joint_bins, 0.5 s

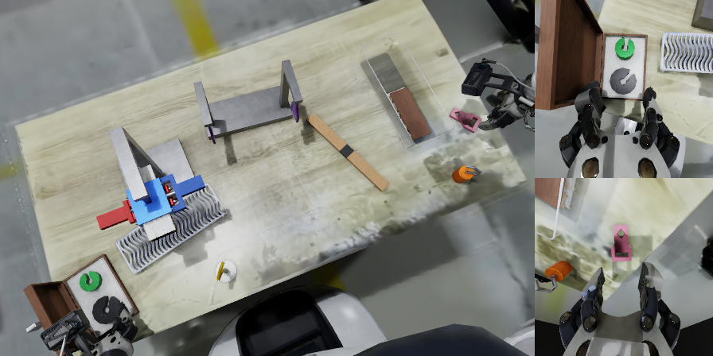R joints 15 -19 -52 -50 -14 -49 25, 362 -638 56, 15 10 -98, 56 -83 0, 61. L joints 118 -41 -70 -130 45 53 -20, 289 308 57, 68 17 -71, 24 -97 0, 71. Camera 219 -15 908, 24 -11 -96, -40 -91 0

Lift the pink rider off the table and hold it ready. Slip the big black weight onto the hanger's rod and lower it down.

104 114 128 144 133 130 110 131 119 109 124 145 144 111 115 150
